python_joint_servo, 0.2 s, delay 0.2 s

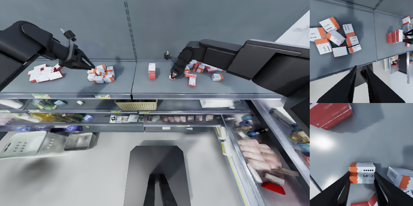R joints -72 26 86 -66 -73 23 64, 662 -102 18, 11 24 -96, 89 -45 -1, 48. L joints 49 -62 -42 98 94 21 -73, 578 331 139, 32 -42 -85, -14 -91 39, 24. Torso joints 17. Base. Camera 216 24 409, 51 0 -86, 0 -100 0
right.servo_j([-1.263, 0.455, 1.498, -1.153, -1.279, 0.393, 1.124])
right.gripper.move(0.048)
left.servo_j([0.860, -1.088, -0.738, 1.712, 1.639, 0.366, -1.269])
left.gripper.move(0.024)
torso.move(0.017)
base.move(0.000, 0.000, 0.000)

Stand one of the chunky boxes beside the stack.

right.servo_j([-1.328, 0.438, 1.498, -1.148, -1.321, 0.533, 1.175])
right.gripper.move(0.040)
